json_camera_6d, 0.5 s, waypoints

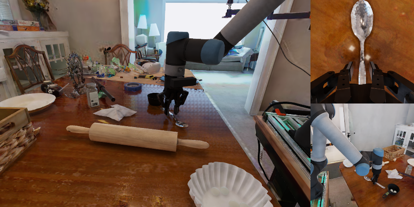R 68 31 685, -3 91 41, -92 13 -37, 33. Camera 329, 3 -92 -40
{"arm": {"position": [0.068, 0.031, 0.685], "rotation": [0.388, 0.386, -0.837, -0.921, 0.130, -0.367], "gripper": 0.033}}

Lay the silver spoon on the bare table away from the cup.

{"arm": {"position": [0.067, 0.032, 0.684], "rotation": [0.389, 0.387, -0.836, -0.921, 0.130, -0.368], "gripper": 0.000}}
